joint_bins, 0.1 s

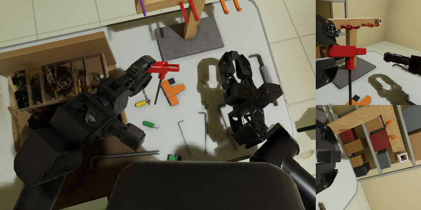R joints 29 -31 16 -121 -35 -13 -36, 416 -277 90, 97 -18 -19, -23 -93 -28, 22. L joints 1 36 -22 -134 -49 -8 -45, 396 -9 192, 54 -75 -39, -32 25 -92, 24. Camera 156 24 780, 23 -5 -97, -23 -97 0

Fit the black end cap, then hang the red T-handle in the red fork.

132 126 128 127 126 122 135 0 128 128 129 130 133 127 129 0
